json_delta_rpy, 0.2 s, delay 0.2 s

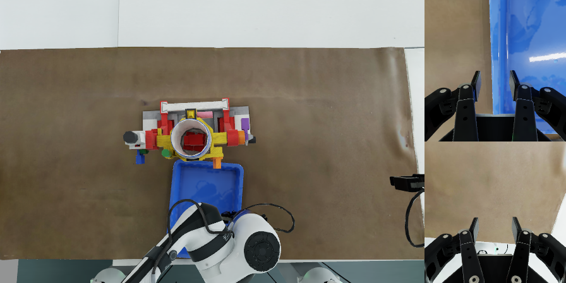R 429 -454 306, 0 0 -100, 9 -100 0, 54. L 308 -89 72, 0 0 -100, 11 99 0, 42. Camera 459 2 858, 12 0 -99, -1 -100 0

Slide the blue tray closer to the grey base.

{"left": {"position": {"x": -0.3, "y": -0.2, "z": -5.8}}}
